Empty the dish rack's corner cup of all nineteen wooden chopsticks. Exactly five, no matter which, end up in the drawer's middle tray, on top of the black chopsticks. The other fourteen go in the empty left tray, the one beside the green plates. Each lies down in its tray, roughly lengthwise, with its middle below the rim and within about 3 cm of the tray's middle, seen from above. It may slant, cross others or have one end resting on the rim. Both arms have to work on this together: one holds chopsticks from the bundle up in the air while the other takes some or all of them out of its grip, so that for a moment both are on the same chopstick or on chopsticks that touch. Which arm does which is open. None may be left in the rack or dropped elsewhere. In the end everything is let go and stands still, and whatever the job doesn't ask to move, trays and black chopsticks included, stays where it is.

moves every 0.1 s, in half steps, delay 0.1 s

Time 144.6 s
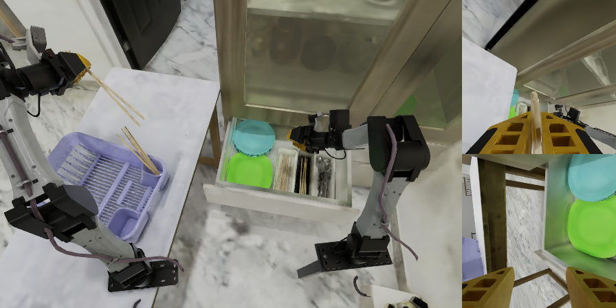C562 R550714382422552535554584497045 L415614375558536573562423489005

R483436478495490524505 L558524505485514479496
R481436471492488525505 L572530507485518479496
R481420471494486528500 L590538507483522476496
R485436479498490523500 L568526501488516482496
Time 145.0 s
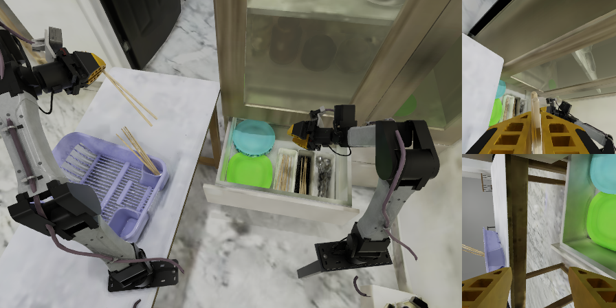C562 R548701378414542530544590498050 L426619378568534565552415490005

R483434483498490523500 L569518494489516483496
R485428479495488524500 L578512492491518484496
R482416474494486526500 L597518488489522483496
R486432486500490522500 L577508485492516486496
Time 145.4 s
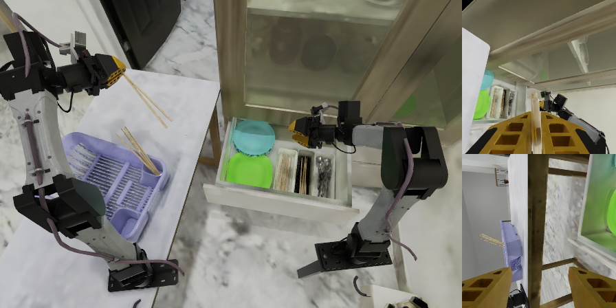C562 R546693375410535526536593497050 L435623380575532558546412490005

R487426490502490522508 L575506484492516486496
R485420488497488525508 L579506484492518486496
R484406481496486526500 L596514484489522483496
R487424489498488521500 L574510481491516486496
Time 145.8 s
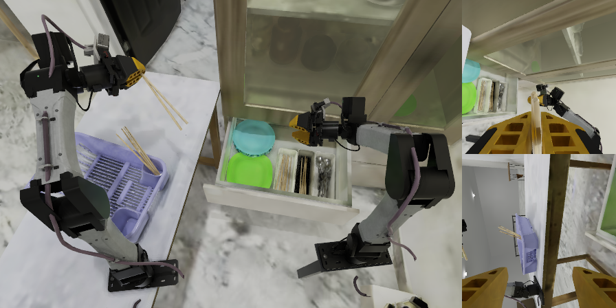C562 R544682372406526522526596498058 L447625380581529550540409489005

R487418490500488522505 L572512481488516487496
R485414490499488525505 L576510482491516486496
R484398487498486527500 L593514482491520486496
R485424483492488521500 L573514479488516487496
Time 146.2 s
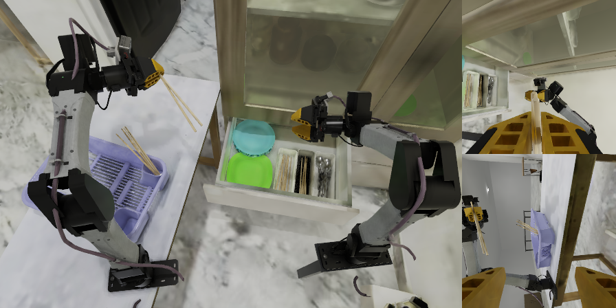C562 R543669371403515520516599504062 L458628381587525542533406488005

R483434478486486520500 L570514480487514489496
R481430482488486521500 L575516484488516487496
R478420474482484523500 L590522483486518486496
R479452472472486517500 L569522482485514488496
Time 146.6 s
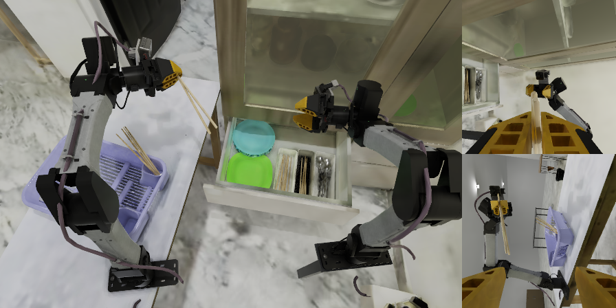C562 R542654370402503517506599516062 L469629381591520535527405486005

R467464479460488510500 L566530485481514488496
R456462492466490506500 L571534489481514488496
R448438501481492504500 L587538491481518488496
R460442508490496503500 L568544492478514491496
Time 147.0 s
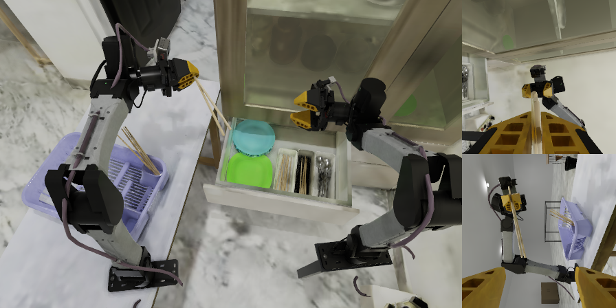C562 R537649367401501510500600499062 L480629380595515528520403485005

R476456512 L565554497476514491496
R487476512 L571554500478514489496
R489484513 L587556497476518489496
R487484510 L568554492472514494496
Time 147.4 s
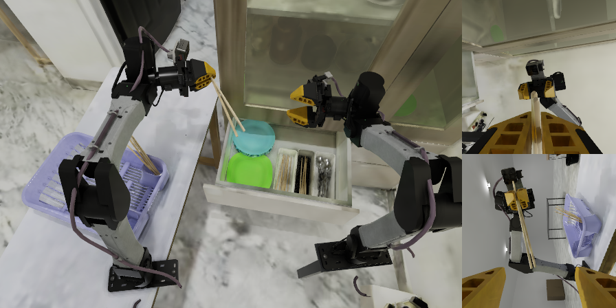C562 R536645367401500510500600497062 L491632381598510520513402486005

R487484510 L567554494472514494496
R487484510 L572548498479514492496
R487484510 L581552497478516491496
R487484510 L567552494476514495496
